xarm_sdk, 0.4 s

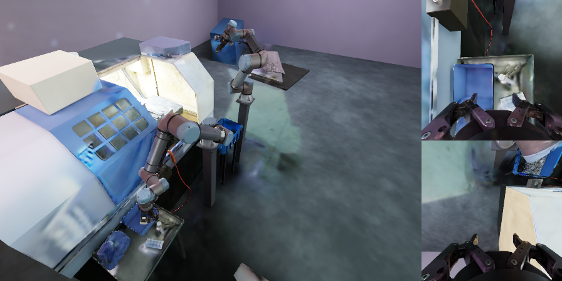R 378 -444 418, 47 1 -88, -2 100 0, 88. L 81 1060 -147, 16 0 -99, -99 0 -16, 87. Camera -584 1388 1117, 36 -64 -68, -87 -50 0
right.set_servo_cartesian([377.7, -443.8, 418.1, 179.8, 28.1, -178.7])
right.set_gripper_position(850)
left.set_servo_cartesian([80.6, 1060.1, -146.9, -170.9, -0.1, -90.1])
left.set_gripper_position(847)

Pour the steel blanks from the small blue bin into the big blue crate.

finish()
